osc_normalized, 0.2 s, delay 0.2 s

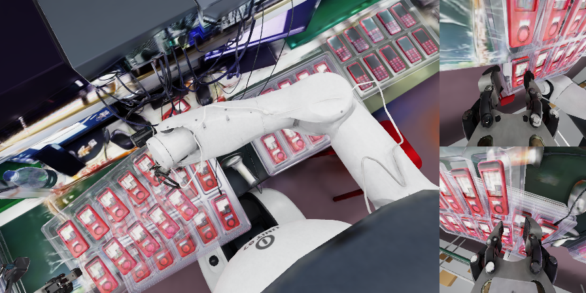R 384 121 74, 2 27 -96, 19 -95 -26, 43. L 247 510 74, 7 -43 -90, 16 -89 43, 46. Camera 235 25 849, 16 -10 -98, -51 -86 0

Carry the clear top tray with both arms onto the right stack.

[0.003, 0.002, -0.001, 0.000, 0.000, 0.000, 0.30, -0.003, 0.003, -0.003, 0.000, 0.001, 0.004, 0.25]
